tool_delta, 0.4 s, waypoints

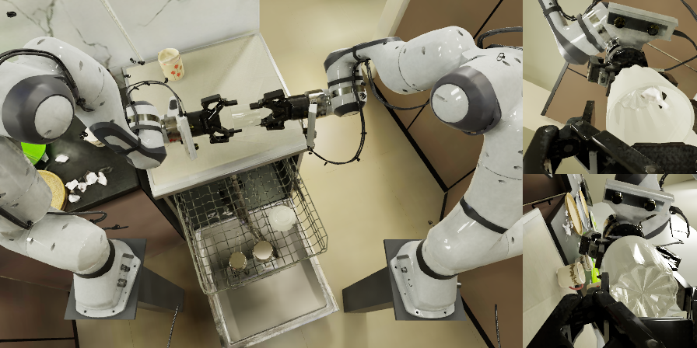R -22 854 598, -98 0 -20, -5 -97 24, 62. L -60 850 592, 98 -1 21, 11 88 -46, 88. Camera 1051, 0 91 42, 100 0 0

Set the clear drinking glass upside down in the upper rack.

R504497478502501500460 L499502478499500500500
